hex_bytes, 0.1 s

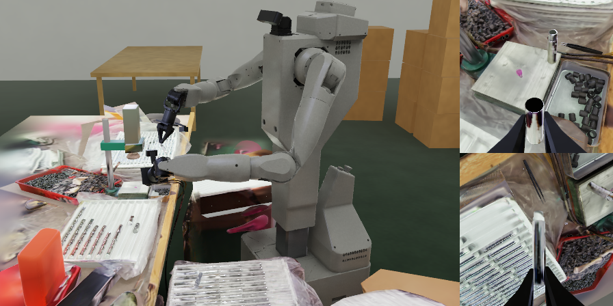R -313 668 1996, -33 92 -19, -37 -31 -88, 10. L -329 743 1723, -39 54 74, 90 8 42, 16. Camera 840, 0 34 94, 100 0 0

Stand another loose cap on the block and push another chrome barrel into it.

80E8858307CD7536B8F0683C8428A480C90A7AFE0A
